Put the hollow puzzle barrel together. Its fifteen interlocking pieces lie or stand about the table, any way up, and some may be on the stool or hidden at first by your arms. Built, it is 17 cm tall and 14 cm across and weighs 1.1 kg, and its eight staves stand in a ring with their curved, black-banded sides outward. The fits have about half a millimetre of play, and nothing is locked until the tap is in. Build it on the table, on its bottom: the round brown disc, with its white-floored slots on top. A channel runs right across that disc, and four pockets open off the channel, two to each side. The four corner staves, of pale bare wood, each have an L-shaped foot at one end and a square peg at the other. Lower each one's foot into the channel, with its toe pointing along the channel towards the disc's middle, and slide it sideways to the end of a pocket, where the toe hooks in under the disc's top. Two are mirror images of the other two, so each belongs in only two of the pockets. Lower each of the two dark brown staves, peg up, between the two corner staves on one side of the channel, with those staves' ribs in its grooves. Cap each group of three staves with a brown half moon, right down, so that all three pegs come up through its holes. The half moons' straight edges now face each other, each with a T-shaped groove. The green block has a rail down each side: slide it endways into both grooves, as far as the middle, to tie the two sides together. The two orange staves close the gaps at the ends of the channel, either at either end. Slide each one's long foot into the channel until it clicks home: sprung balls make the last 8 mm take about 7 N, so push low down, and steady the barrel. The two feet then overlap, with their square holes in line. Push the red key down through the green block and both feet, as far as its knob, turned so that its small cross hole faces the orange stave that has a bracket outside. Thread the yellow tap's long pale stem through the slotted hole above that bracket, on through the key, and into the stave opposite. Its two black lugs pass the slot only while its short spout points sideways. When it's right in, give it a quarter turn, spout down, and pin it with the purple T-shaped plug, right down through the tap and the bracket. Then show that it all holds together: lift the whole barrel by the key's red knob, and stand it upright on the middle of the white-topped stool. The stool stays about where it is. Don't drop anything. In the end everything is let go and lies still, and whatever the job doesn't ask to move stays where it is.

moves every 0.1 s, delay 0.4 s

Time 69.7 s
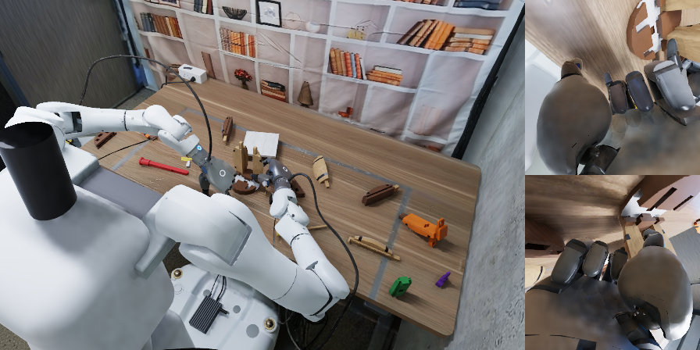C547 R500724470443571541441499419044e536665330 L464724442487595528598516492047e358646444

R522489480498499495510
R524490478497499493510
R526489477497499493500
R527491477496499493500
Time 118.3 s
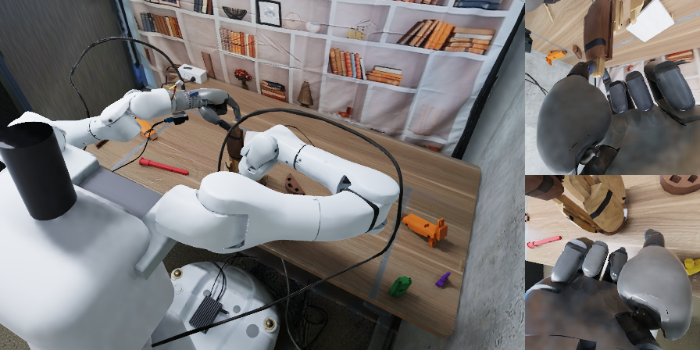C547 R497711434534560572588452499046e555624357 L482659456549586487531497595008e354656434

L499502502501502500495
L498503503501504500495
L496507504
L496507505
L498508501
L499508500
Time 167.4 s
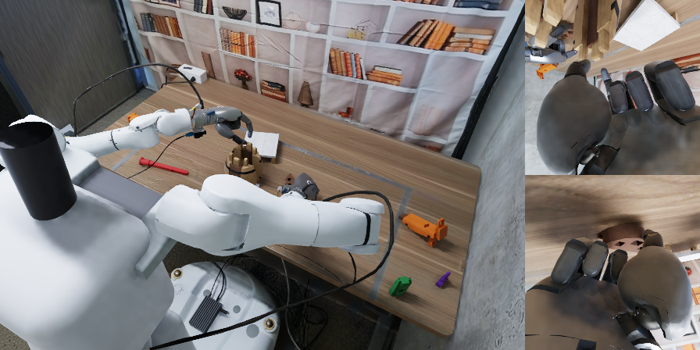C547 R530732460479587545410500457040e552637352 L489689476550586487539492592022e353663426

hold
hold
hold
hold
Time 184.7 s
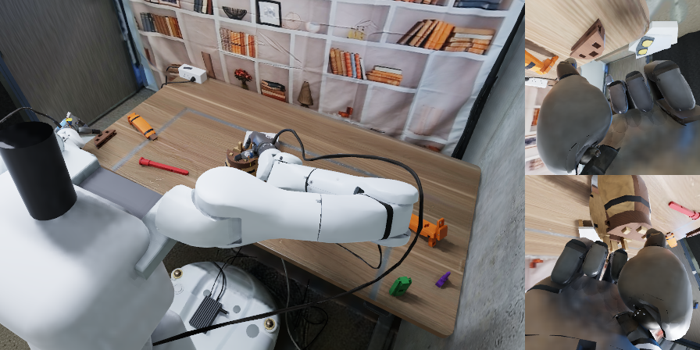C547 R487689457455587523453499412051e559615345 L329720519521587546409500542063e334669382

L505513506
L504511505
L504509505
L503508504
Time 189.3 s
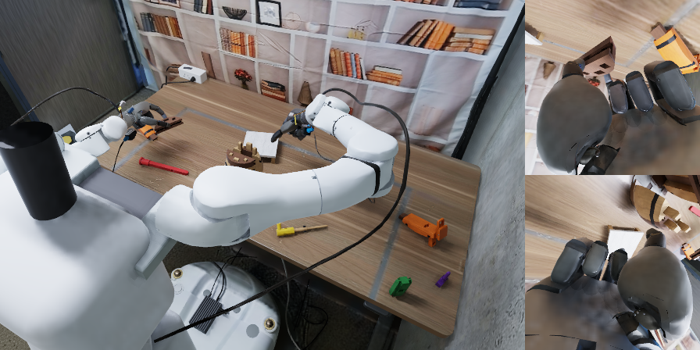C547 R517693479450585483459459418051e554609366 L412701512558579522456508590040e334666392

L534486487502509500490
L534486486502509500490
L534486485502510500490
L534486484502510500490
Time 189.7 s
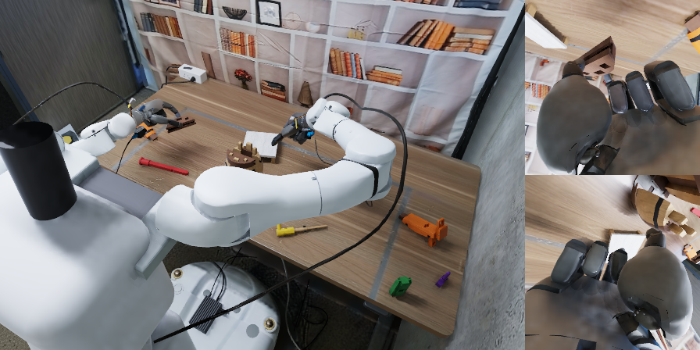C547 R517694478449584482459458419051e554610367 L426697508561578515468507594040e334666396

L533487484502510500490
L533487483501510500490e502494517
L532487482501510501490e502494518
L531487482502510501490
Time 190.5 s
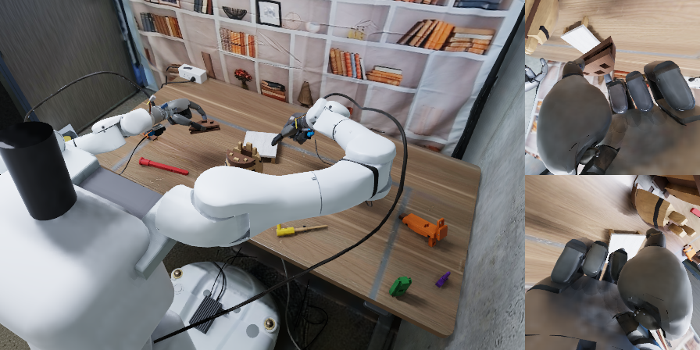C547 R517695478449584482459458419051e554611367 L451689494562579500494505600040e336663407

L532489480503512502490
L532489480503512502490
L532491482502512502490
L533491484502512503490
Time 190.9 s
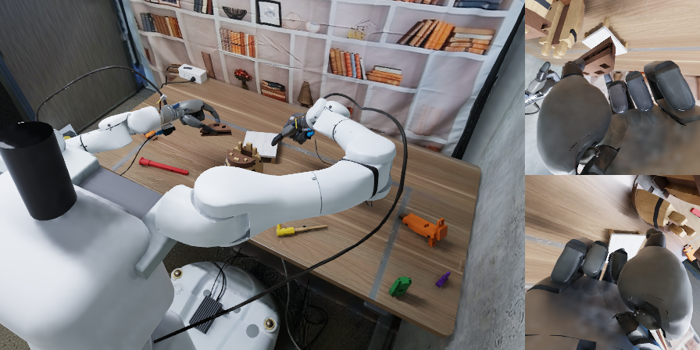C547 R517695478449584482459458419051e554611367 L463687486559580491509505600040e339662413

L530492487502511503490
L519492493502507501490
L516494497502506501490
L517497497502507501490
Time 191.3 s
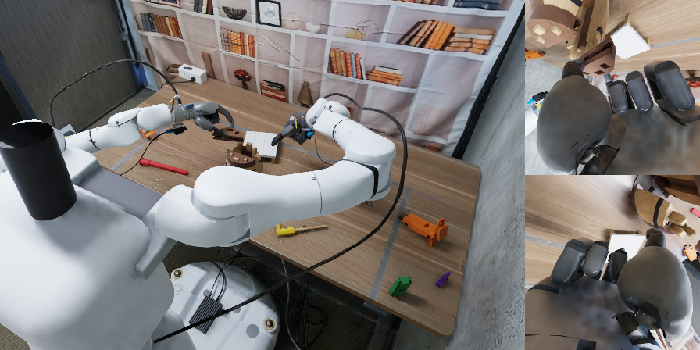C547 R517695478449584482459458419051e554611367 L475685478553583483525504597040e344662420

L518496496502507501490
L514496498501505501490
L510496499501503501490
L507499500
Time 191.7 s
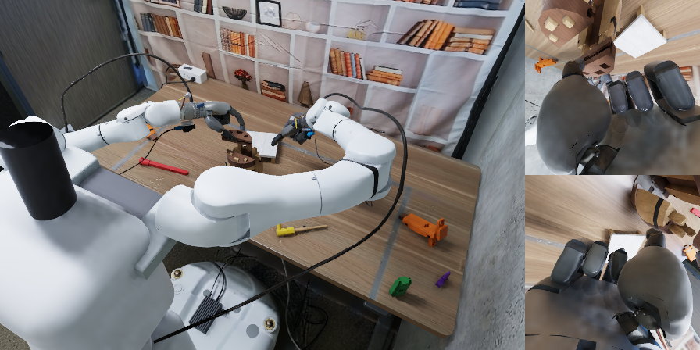C547 R517695478449584482459458419051e554611367 L482684475549585479535503593040e349661425

L505502500501501500490
L505505500500502500490
L505504500
L505504500500501500490
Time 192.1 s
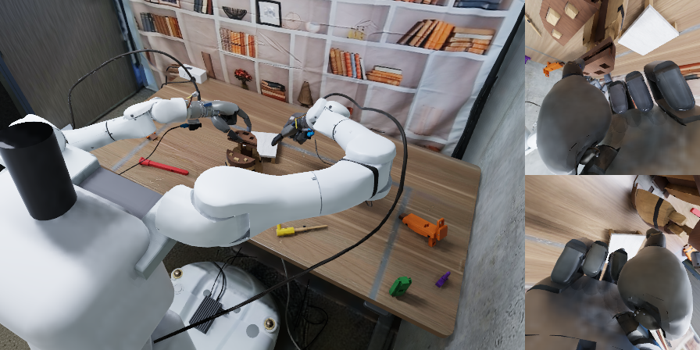C547 R517695478449584482459458419051e554611367 L486684474546586478540503592040e352661428

L504503500
L503500501
L502498501
L502497501
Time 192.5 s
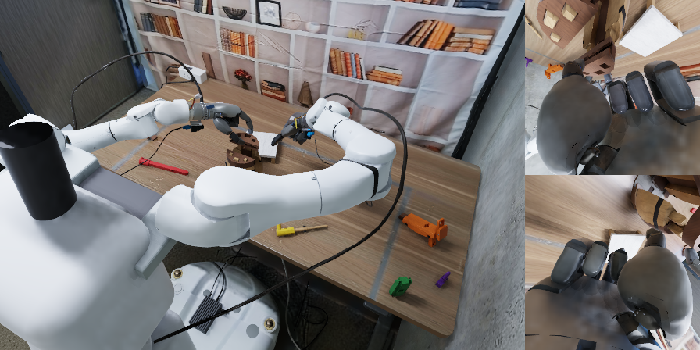C547 R517695478449584482459458419051e554611367 L487687474545586476542503591040e353661429

L502497500
L502497500
L501498500
hold
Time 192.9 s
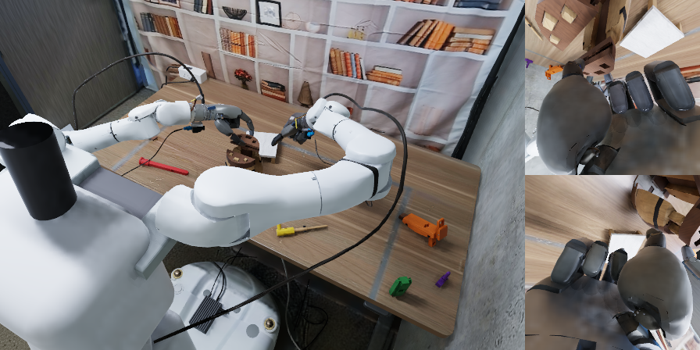C547 R517695478449584482459458419051e554611367 L488687474545586476542503591040e354661429

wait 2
L500501502501501500490
L499504503502501499490
L498505504
L497507501
L497506501
L498505501
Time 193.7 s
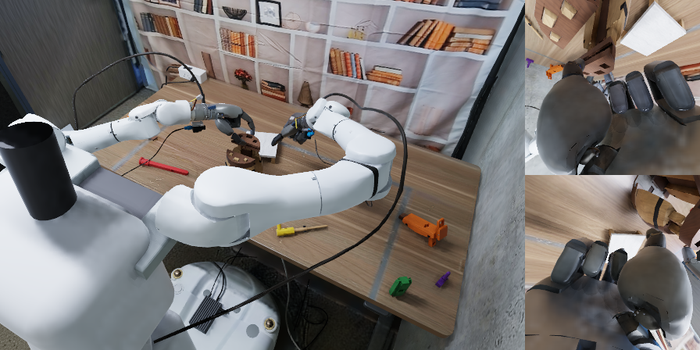C547 R517695478449584482459458419051e554611367 L489686474545586477543502590040e354662429

L498506501
L498505501
L498507500
L498508500
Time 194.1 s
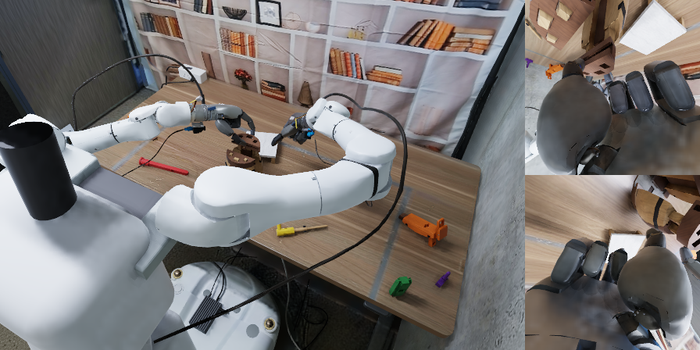C547 R517695478449584482459458419051e554611367 L488688474546586478543501590040e353662428

L498508499
L498508499
L498507499
L498507500
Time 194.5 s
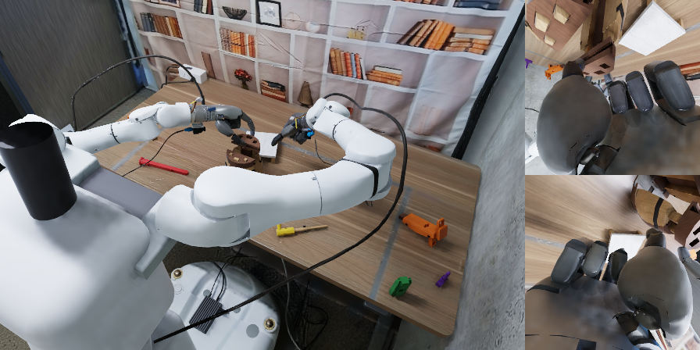C547 R517695478449584482459458419051e554611367 L488689475546586478543500590040e353662428

L498507500
L498507500
L498506499
L498506499
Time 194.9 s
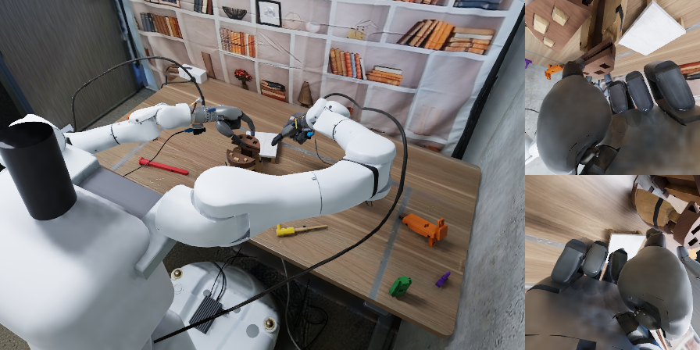C547 R517695478449584482459458419052e554611367 L488689475546586478543499590040e353662428

L498505500
L498505500
hold
L500497500
L500497500
L500498501
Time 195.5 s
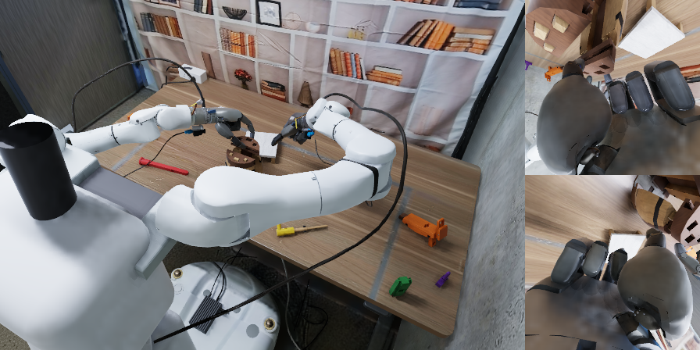C547 R517695478449584482459458419052e554611367 L488691474545586477543501590040e353662428

hold
hold
hold
L500502500
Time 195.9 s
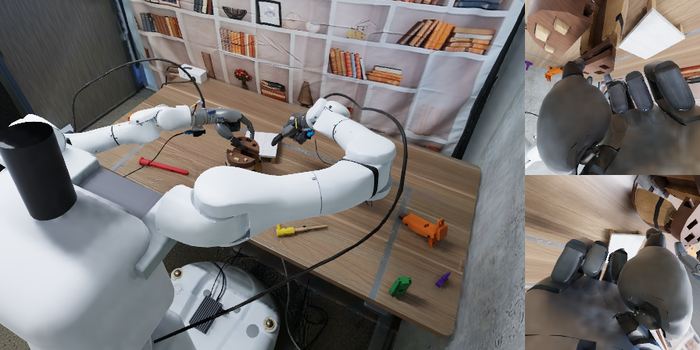C547 R517695478449584482459458419052e554611367 L488691474545586477543501590040e353662427

L500505500
L499507500499500499490
L499509499
L499510499499499499490
L500509499
L500509499499500499490
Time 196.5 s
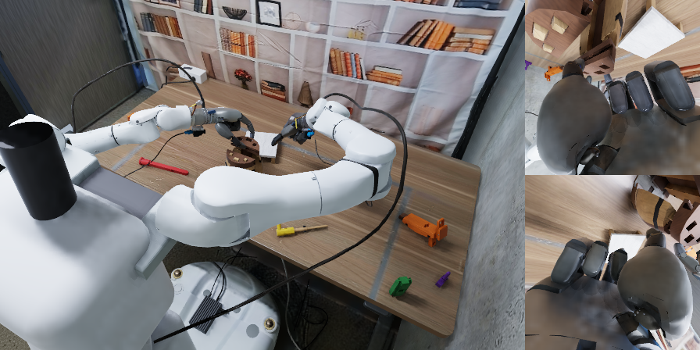C547 R517695478449584482459458419052e554611367 L488692475546586477543501590040e353663427

L500508499499500498490
L500506499
L500504499
hold
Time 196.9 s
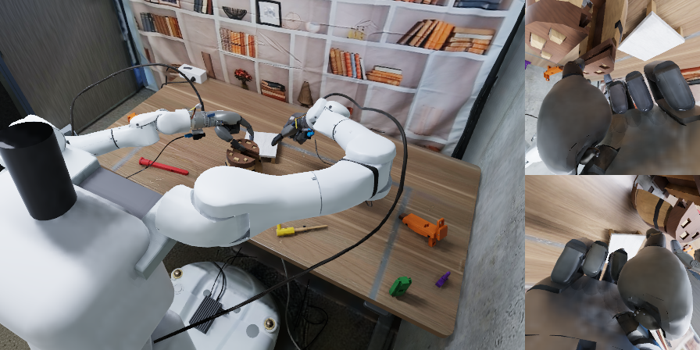C547 R517695478449584482459458419052e554611367 L488694475548585478542500591040e352663426

hold
hold
L500500499500500500514
L500500499500500500510
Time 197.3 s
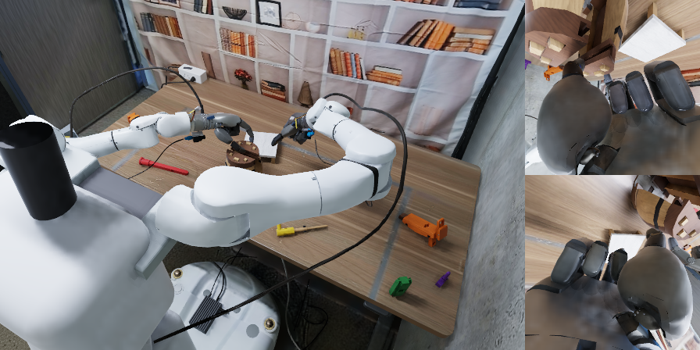C547 R517695478449584482459458419052e554611367 L487696475549584477542500591040e352664425

L501500501500500500515
L502500503500500500509
L501499502
hold
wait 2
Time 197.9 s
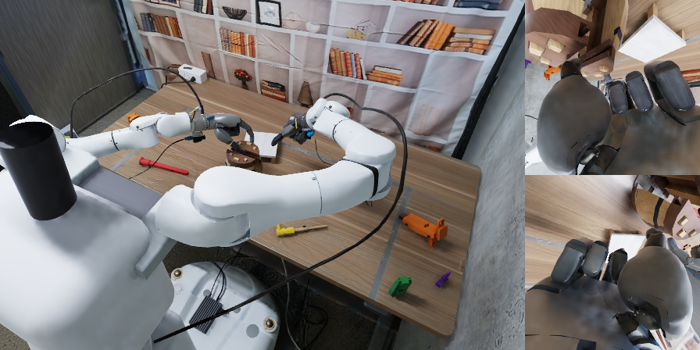C547 R517695478449584482459458419052e554611366 L488696475549584477542501591051e352664425

R512496496503498500491 L496492498
R525492492507496500491 L490485497
R536491489509496499500 L488485500
R537493487510496499500 L489490500
R532493488509496500500 L491492499
R533494486509497500500 L494496500
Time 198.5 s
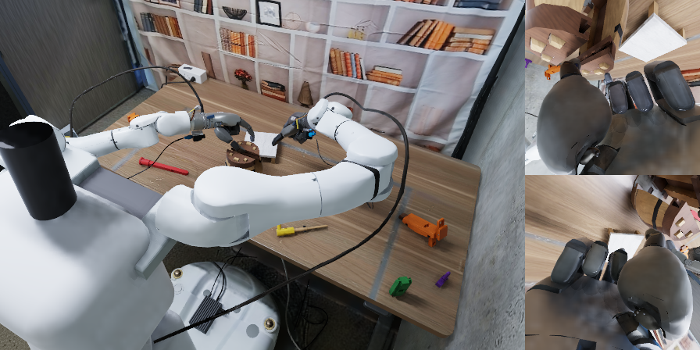C547 R520692477450585484463463415045e555611363 L486693474549584477542501591051e351663425

R534493486511497500500 L497499501
R536494485512497500500
R535495482512498499500
R535496480512499499500
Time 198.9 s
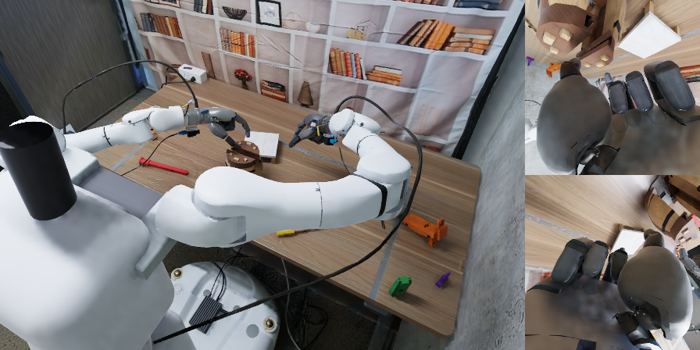C547 R532690472451587492468473409045e557612356 L484690474549584477542500591051e348661425

R531496482511499499500
R530498480512499499500
R530498478513500499500
R529501478511501498500
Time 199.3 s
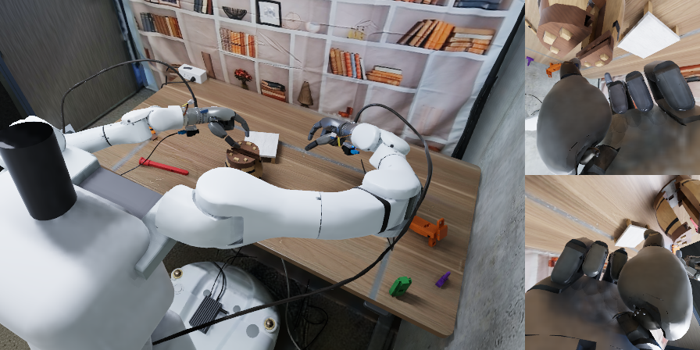C547 R546686465452587506473492404045e558616348 L483690474549584477542500591051e348661425

R527502477511501497500
R526500475513501497500
R525501476511502498500
R524503475510503496500
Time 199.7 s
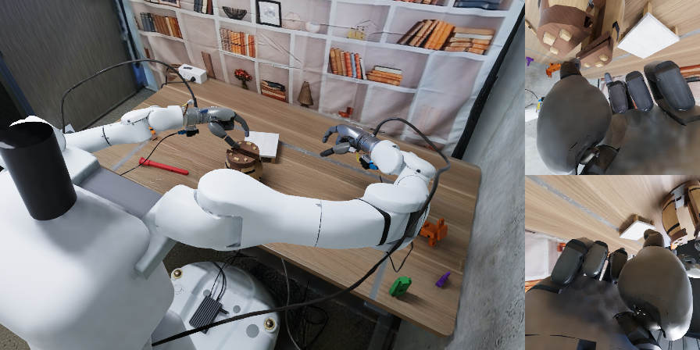C547 R557685457453586521475510404045e558619344 L483690474549584477542500591051e348661425

R523502473511504495500
R521501474510504496500e498508481
R520503473509504494500
R520502471510504492500
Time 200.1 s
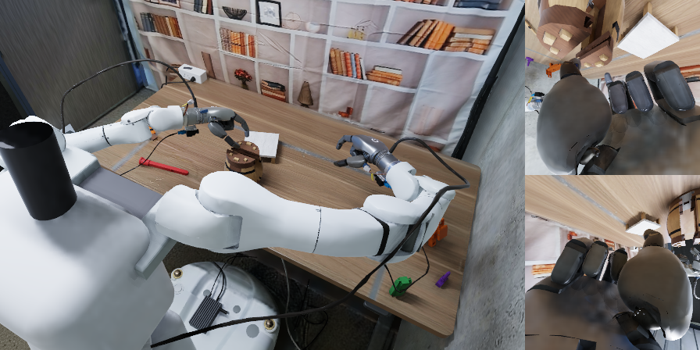C547 R566684448458583537475528407045e558623339 L483690474549584477542500591051e348661425

R519502473509504493500
R517503473507504492500
R518504471506505490500
R517503472505505491500
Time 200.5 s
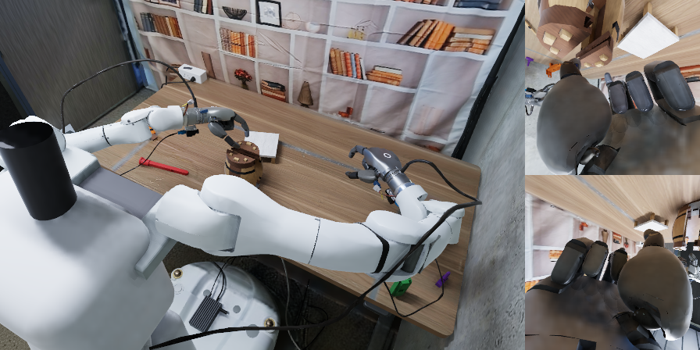C547 R573685439466580549473542413045e558624332 L483690474549584477542500591051e348661425

R515504472504505490500
R517506471504501489500
R511505481501500493500
R506502494
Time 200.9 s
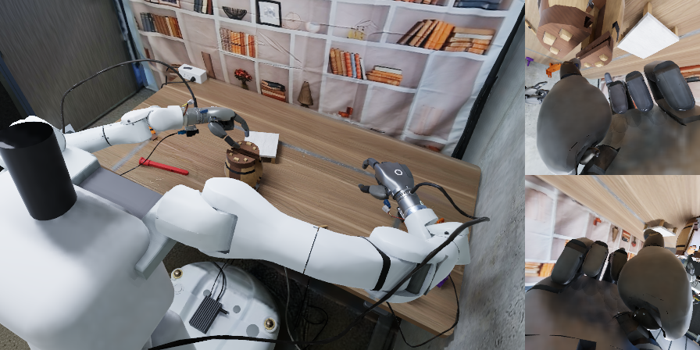C547 R582686426482578560474555421045e557623323 L483690474549584477542500591051e348661425

hold
hold
R501499501
hold
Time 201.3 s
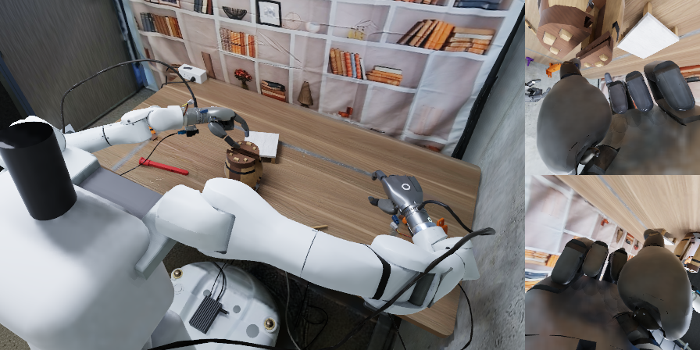C547 R586688419489577562479560422045e556621319 L483690474549584477542500591051e348661425

hold
hold
hold
hold
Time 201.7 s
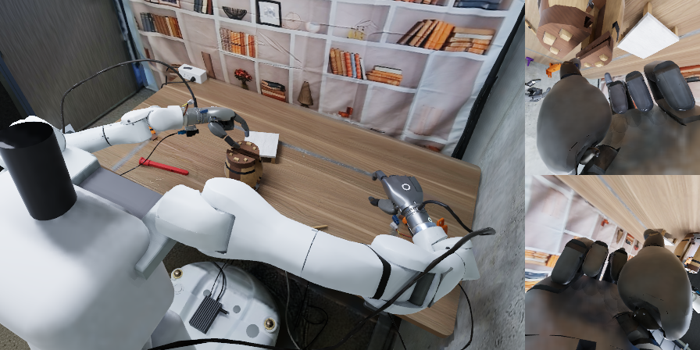C547 R587688419490577562479560422045e556621319 L483690474549584477542500591051e348661425

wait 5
Re498507496
Re495514493
Re492522489
R499501497e490529487
R499504496e487536486
R499504494e483544485
R502502492e481549486
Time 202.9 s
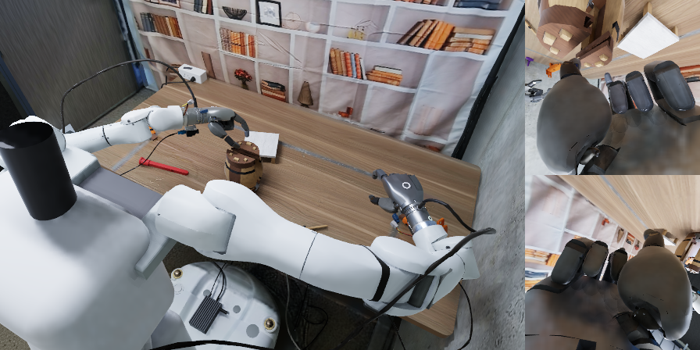C547 R587686420490577563480561423045e555624318 L483690474549584477542500591051e348661425

R506501488500503501500e483540486
R511501484500505502500e486530486
R513501482500505501500e489519487
R510501486500504501500
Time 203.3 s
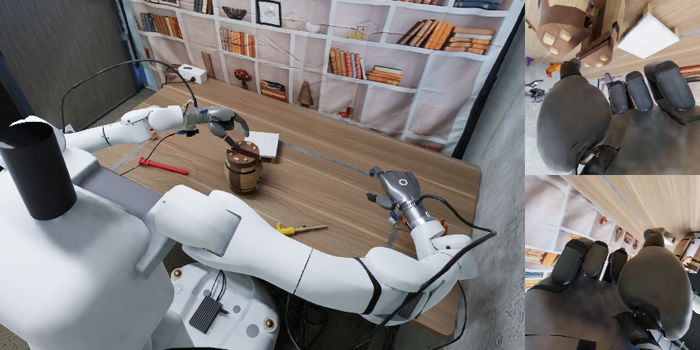C547 R584687423488577562483560422045e553631317 L483690474549584477542500591051e348661425

R505501493
R501502495
R500503495
R501503495
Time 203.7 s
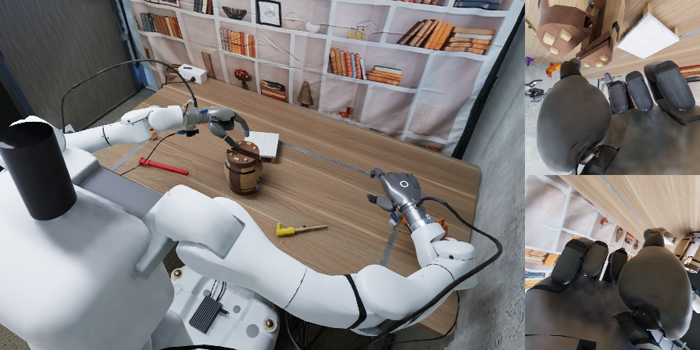C547 R586687420490577563480560423045e550638315 L483690474549584477542500591051e348661425

R501503496
R501502497
R500502498
hold
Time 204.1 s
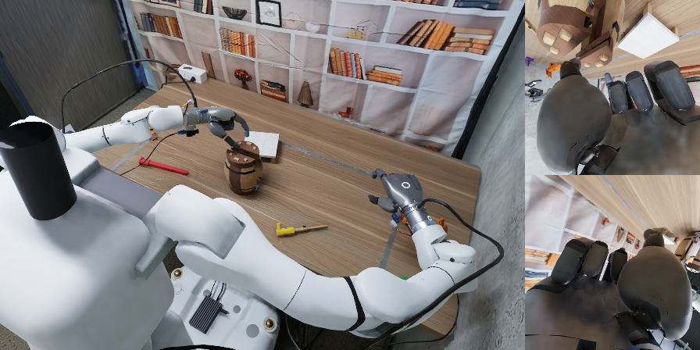C547 R587687420490577563479560423045e550639314 L483690474549584477542500591051e348661425

hold
hold
hold
R501503490497499497500 L498496501
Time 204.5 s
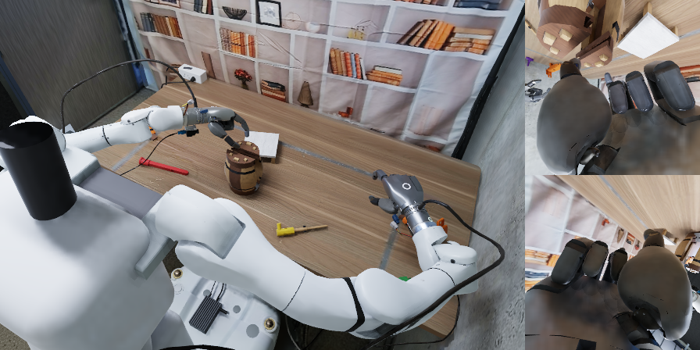C547 R587687419490577563479560423045e550638313 L483690474549584477542500591051e348661425

R502506480494499493500 L495491502
R504508471491498489500 L494489504
R502511466489497488500e495482476 L494490504
R500509477492498493500e494497484 L496494502
R502506477494499493500 L499497501
R503506471492498490500
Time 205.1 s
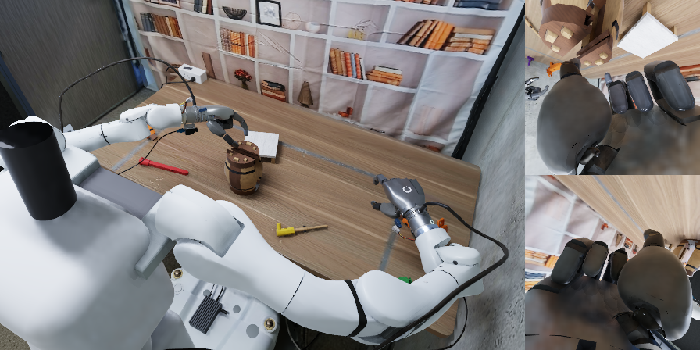C547 R588689414494581558483557420045e549635310 L482688475549584477542501591051e347660425

R502507474492498491500
R502508473492498491500e489507480
R503508469491498489500e487511477
R504501479495499492500
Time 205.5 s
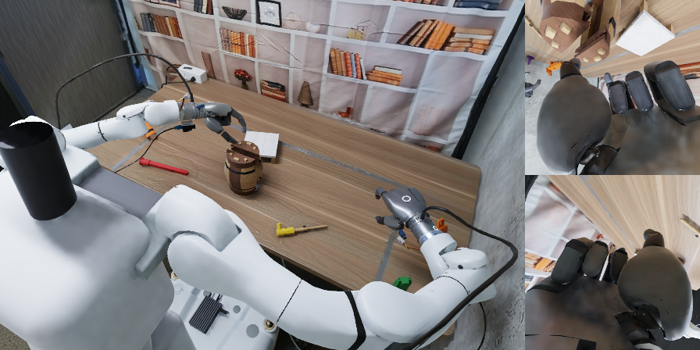C547 R589693401506588547494547412045e547631302 L481686475549584477542500591051e346659425

R503499479494499491500
R503506471491498489500
R501505475493498492500
R502505476493498492500
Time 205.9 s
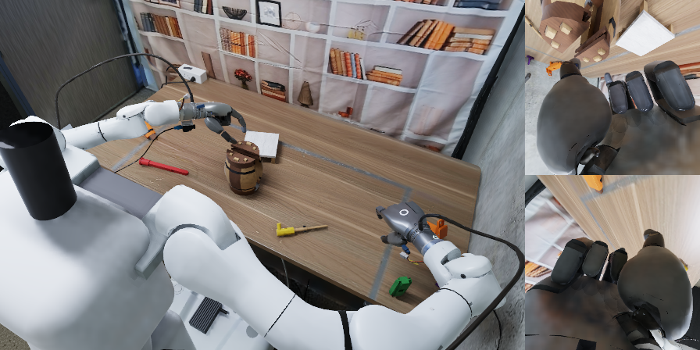C547 R590697391515592537501537407045e544631295 L481686475549584477542500591051e346659425

R503507471491498489500
R502506476493498492500
R500504479494498493500
R501504480494498492500
